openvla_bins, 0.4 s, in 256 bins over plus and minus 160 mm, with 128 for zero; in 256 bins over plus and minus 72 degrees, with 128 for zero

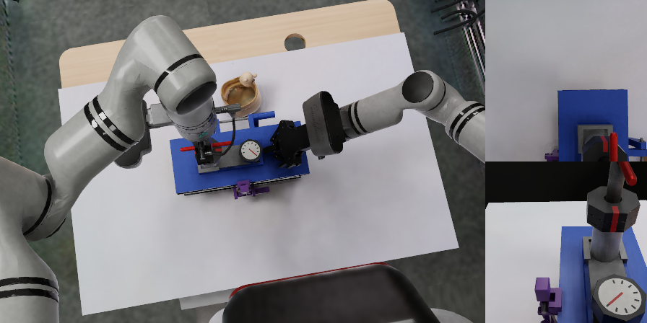R 52 -22 895, -70 24 68, -17 -97 17, 0. L -61 -29 754, 1 18 98, -14 -97 18, 14. Camera 984, 0 -18 -98

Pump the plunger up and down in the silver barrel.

128 128 128 128 128 128 0 128 129 133 128 128 128 0
